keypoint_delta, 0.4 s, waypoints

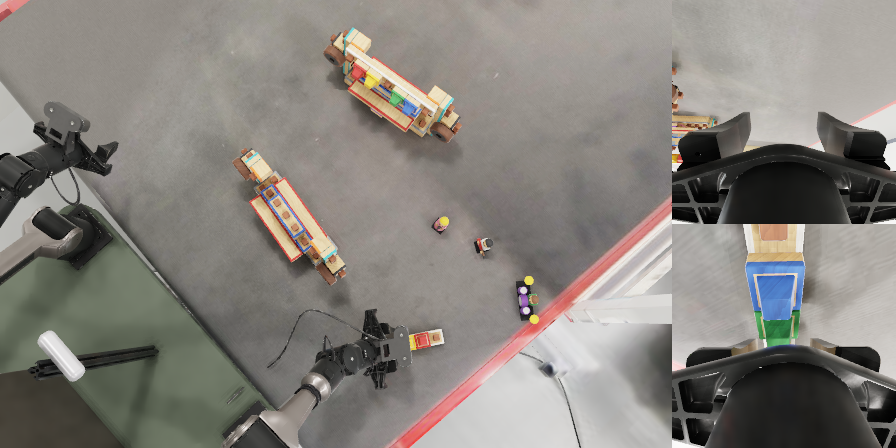R 125 1465 -54, 50 86 12, -19 -3 98, 50. L -473 1284 355, 32 79 52, -85 0 53, 72. Camera 1498, 0 99 14, 100 0 0

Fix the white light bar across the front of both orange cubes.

R500512500496500498498504489 L499500501498500501505501495
